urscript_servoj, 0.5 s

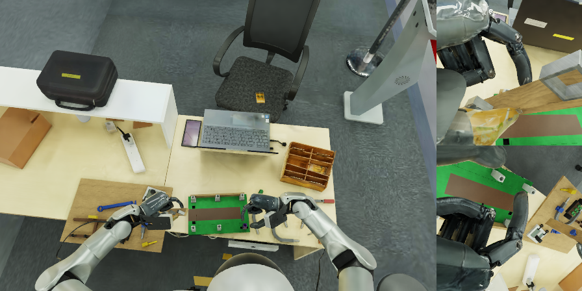R joints -56 -27 57 -81 -2 39 -26, 316 -62 261, -64 59 -49, 51 81 30, 27, tips 27 109 126, 18 143 135, 2 107 74, -19 110 78, -39 109 74. L joints -32 51 -42 -107 7 -13 -5, 343 188 242, -19 -71 -67, -96 29 -4, 25, tips 55 -114 113, 58 -147 129, 28 -105 68, 7 -114 72, -12 -119 68. Camera 74 43 1320, 46 1 -89, 5 -100 1
servoj([-0.9781, -0.4787, 0.9890, -1.4134, -0.0416, 0.6864, -0.4528]) # right
rq_move(179) # right
set_thumb([0.027, 0.109, 0.126]) # right
set_index([0.018, 0.143, 0.135]) # right
set_middle([0.002, 0.107, 0.074]) # right
set_ring([-0.019, 0.110, 0.078]) # right
set_little([-0.039, 0.109, 0.074]) # right
servoj([-0.5560, 0.8953, -0.7301, -1.8605, 0.1156, -0.2272, -0.0828]) # left
rq_move(188) # left
set_thumb([0.055, -0.114, 0.113]) # left
set_index([0.058, -0.147, 0.129]) # left
set_middle([0.028, -0.105, 0.068]) # left
set_ring([0.007, -0.114, 0.072]) # left
set_little([-0.012, -0.119, 0.068]) # left

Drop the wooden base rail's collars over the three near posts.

servoj([-0.9634, -0.3926, 0.9578, -1.3163, -0.2259, 0.7468, -0.3595]) # right
rq_move(185) # right
servoj([-0.5648, 0.7609, -0.7594, -1.8906, 0.1537, -0.2250, -0.1658]) # left
rq_move(255) # left
